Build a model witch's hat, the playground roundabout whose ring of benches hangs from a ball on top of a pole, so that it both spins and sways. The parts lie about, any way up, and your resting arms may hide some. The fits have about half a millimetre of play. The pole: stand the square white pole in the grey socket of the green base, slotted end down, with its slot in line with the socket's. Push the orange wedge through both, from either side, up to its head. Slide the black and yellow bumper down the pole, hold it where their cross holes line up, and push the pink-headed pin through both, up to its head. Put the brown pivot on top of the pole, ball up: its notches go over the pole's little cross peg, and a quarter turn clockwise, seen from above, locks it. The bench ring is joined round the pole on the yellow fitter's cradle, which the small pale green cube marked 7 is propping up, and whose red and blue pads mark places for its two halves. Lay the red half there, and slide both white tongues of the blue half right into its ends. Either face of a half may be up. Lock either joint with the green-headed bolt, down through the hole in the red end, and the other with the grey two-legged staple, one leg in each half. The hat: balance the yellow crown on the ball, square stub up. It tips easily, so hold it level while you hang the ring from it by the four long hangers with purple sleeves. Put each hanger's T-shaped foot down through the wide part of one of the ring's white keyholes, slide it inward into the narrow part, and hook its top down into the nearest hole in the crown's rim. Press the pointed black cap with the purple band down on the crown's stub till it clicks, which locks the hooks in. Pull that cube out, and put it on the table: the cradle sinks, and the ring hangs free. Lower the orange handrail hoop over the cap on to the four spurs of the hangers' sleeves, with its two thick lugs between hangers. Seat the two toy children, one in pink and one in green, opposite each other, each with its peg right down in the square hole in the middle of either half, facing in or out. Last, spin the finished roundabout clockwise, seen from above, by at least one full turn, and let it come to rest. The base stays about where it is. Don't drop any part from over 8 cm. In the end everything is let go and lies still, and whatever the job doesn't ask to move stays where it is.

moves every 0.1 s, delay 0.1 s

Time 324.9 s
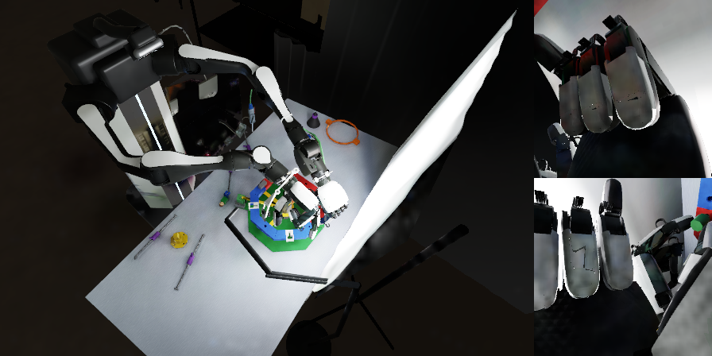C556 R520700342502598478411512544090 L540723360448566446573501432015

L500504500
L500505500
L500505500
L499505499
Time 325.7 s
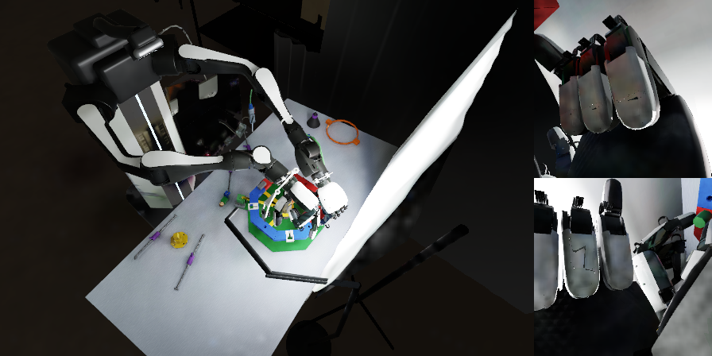C556 R520700342502598478411512544090 L540724360447564444574501432015

hold
hold
R490495491499497501500 L500500501500500499522
R481490483499494502500 L500500501500500499522
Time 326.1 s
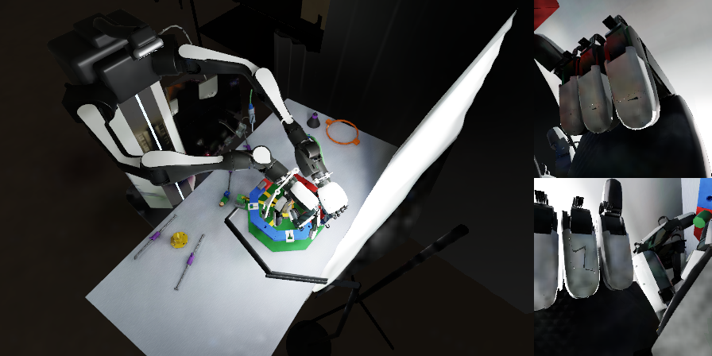C556 R520700342502597478411512543090 L540724360448564444574501432015

R473487474499494502500 L500500500500500500516
R468485467498495502500 L499500500500500500511
R471488469499496502500 L500500500500500500508
R471489469499496502500 L501492501500500500506
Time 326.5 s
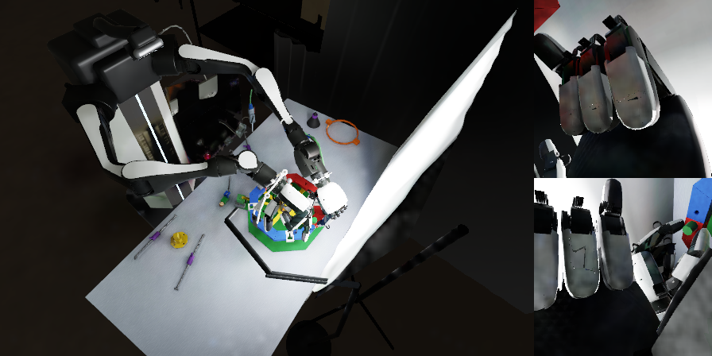C556 R512695335501597475406509534090 L540725360448565445573501432026

R470488470499494502500 L502483502500499501505
R473489474499495502500 L502481502500500500505
R482493483 L505475512500500499508
R491497490 L504472522500499500507
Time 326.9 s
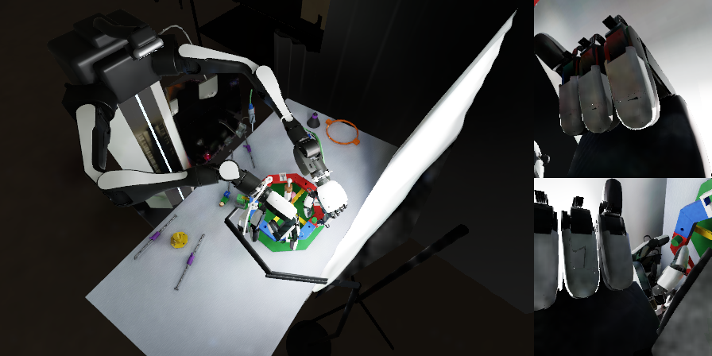C556 R503692327499596474404506526090 L539720360447565445573502432027

R497500497 L504477521500499499506
L504480526500499499509
L501480531500499500509
L500479534500499500507
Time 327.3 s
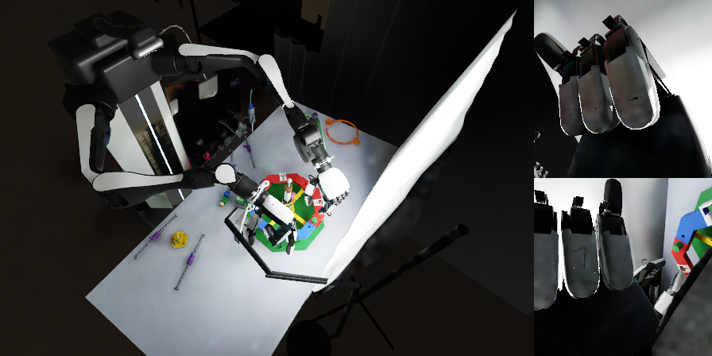C556 R501691325499596473404506527090 L539712368447564445573502432031

L499478535500499498509
L496479536500499498508
L493481535501500498507
L489482534501502497508
